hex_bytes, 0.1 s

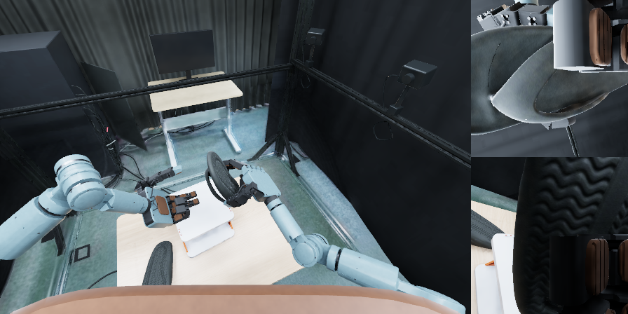R -32 515 399, -74 66 -14, 14 -5 -99, 96, tips -68 -56 117, -106 -173 113, -76 -174 113, -14 -82 62, 5 -92 53. L -151 496 408, 83 -39 40, 39 92 8, 147, tips -80 47 121, -118 210 87, -93 223 82, -12 83 62, 8 92 53. Base. Camera 978, 0 68 73, 100 1 0

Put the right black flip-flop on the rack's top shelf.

800800800800800800B278008008008008008008008008008008008008008008008507D582A7B18C7874008800800800800800800800800800800800800800800800800800800
